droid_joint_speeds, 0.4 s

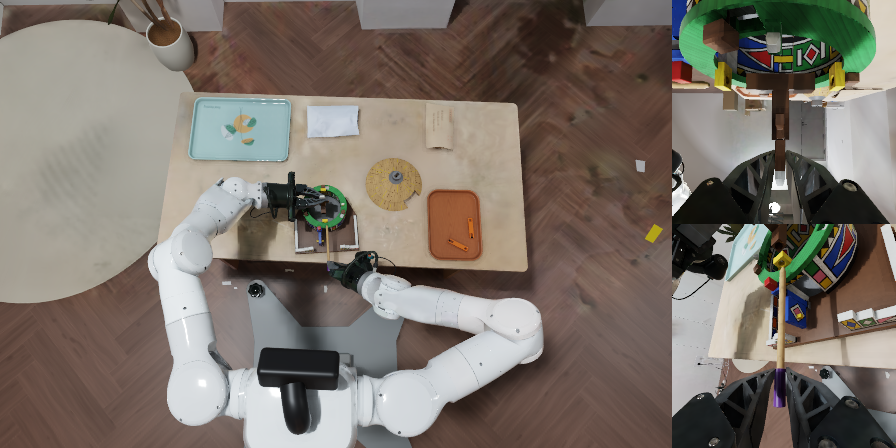R joints -3 -29 -42 -126 131 -13 -10, 328 -30 98, 43 66 -62, 8 -71 -70, 9. L joints 0 -70 60 -54 63 39 58, 517 7 161, 10 -96 -26, 99 10 -1, 8. Camera 112 -71 1398, 26 2 -97, 5 -100 -1

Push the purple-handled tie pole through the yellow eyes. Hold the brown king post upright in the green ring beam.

[-0.02, -0.03, 0.01, 0.00, 0.01, -0.03, -0.01, 1.00, 0.02, -0.01, 0.00, 0.02, 0.00, 0.01, 0.00, 1.00]
